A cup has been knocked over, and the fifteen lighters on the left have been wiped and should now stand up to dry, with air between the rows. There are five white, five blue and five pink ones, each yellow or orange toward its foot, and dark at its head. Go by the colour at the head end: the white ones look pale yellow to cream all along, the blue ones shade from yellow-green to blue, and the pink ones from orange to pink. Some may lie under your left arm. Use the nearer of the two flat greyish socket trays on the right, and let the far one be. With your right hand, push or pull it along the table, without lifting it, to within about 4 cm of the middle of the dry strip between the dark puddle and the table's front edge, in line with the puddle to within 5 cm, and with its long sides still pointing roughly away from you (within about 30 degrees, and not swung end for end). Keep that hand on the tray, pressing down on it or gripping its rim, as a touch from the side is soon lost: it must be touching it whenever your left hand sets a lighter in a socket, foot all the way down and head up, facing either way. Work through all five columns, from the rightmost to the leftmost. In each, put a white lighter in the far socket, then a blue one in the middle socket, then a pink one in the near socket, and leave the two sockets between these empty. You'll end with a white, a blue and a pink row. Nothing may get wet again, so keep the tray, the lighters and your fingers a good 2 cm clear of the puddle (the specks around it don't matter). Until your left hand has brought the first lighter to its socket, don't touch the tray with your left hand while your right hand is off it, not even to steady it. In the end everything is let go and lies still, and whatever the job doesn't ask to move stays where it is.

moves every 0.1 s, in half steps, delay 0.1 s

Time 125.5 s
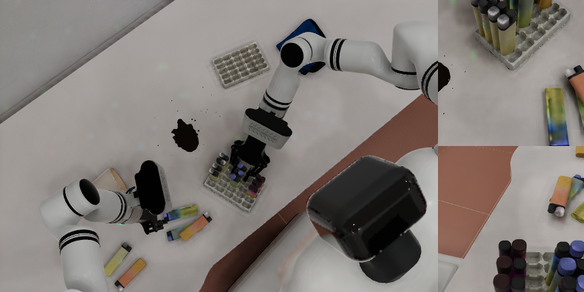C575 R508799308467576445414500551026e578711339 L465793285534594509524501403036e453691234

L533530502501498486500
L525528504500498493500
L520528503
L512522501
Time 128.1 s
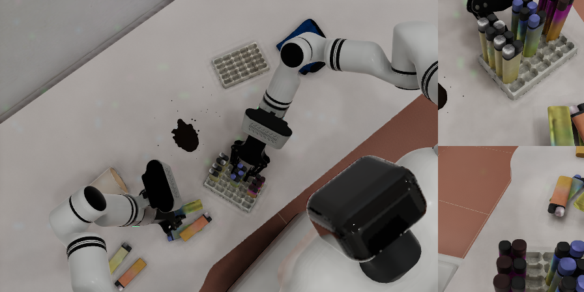C575 R508799308467576445414500551026e578711339 L475792286542590514540495408022e454694230

L516468502483426480490
L518472503484424475490
L516478502480424473490
L518480503480426470490
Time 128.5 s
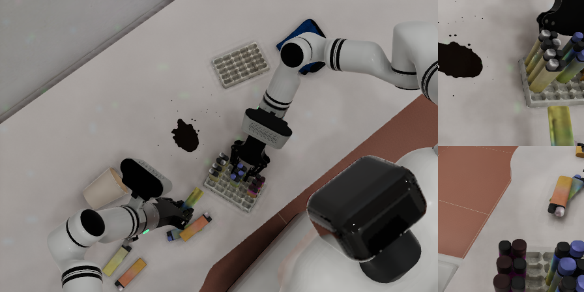C575 R508799308467576445414500551026e578711339 L478786287545586526580475446022e452693219

L521480506481428468490
L519482504481428466490
L519482504480430463490
L521484506480432460490e504498461
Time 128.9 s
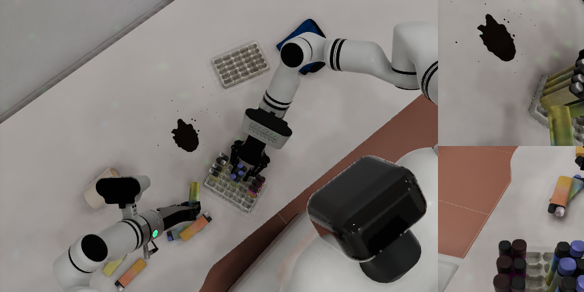C575 R508799308467576445414500551026e578711339 L482783288547580538586449500022e453694209

L522486507478434459490e506498465
L520486507478434456490
L522486507479436454490
L522488507479436452490
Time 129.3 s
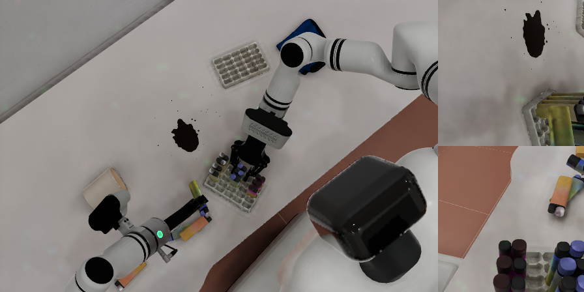C575 R508799308467576445414500551026e578711339 L486781290548572550554431548022e455696202

L524490508478440449490
L526492509478440446490
L527494510478442443490
L527494510479444442490
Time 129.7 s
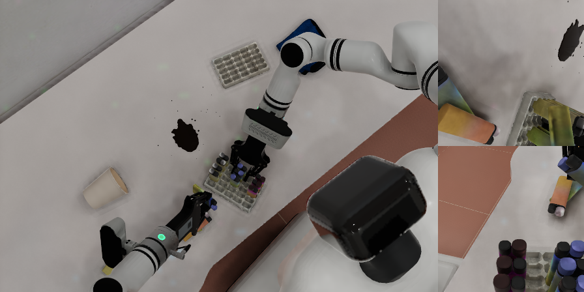C575 R508799308467576445414500551026e578711339 L490780291548563560497432573022e460699196

L523496512478446439490
L523496512480448437490
L525498514480450437490
L526500515480454437490
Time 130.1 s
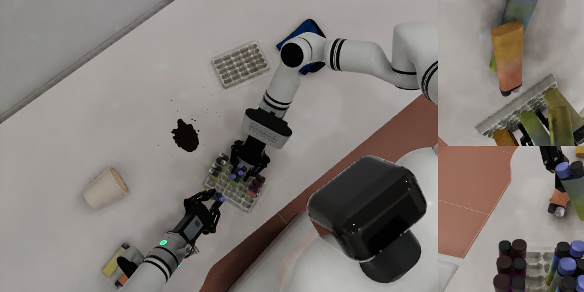C575 R508799308467576445414500551026e578711339 L495780293548553570442459571022e466703193

L524504518483462442490
L526506519487468450490
L526512525492480467490
L525516526497490480490
